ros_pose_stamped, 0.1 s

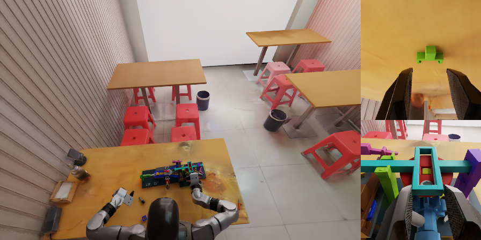R 343 -133 99, 96 8 -27, 8 -100 0, 30. L 242 343 53, 20 45 -87, -91 41 0, 35. Camera -74 -67 1085, 67 -2 -74, -6 -100 -3
right_pose: {position: {x: 0.3428, y: -0.1332, z: 0.0988}, orientation: {x: -0.797, y: -0.034, z: -0.602, w: 0.023}}
right_gripper: {position: 0.0297}
left_pose: {position: {x: 0.2419, y: 0.3433, z: 0.0526}, orientation: {x: -0.525, y: 0.813, z: 0.136, w: 0.214}}
left_gripper: {position: 0.0351}

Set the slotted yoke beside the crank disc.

right_pose: {position: {x: 0.3427, y: -0.1331, z: 0.0974}, orientation: {x: -0.798, y: -0.037, z: -0.601, w: 0.020}}
right_gripper: {position: 0.0447}
left_pose: {position: {x: 0.2418, y: 0.3434, z: 0.0527}, orientation: {x: -0.525, y: 0.813, z: 0.136, w: 0.214}}
left_gripper: {position: 0.0356}
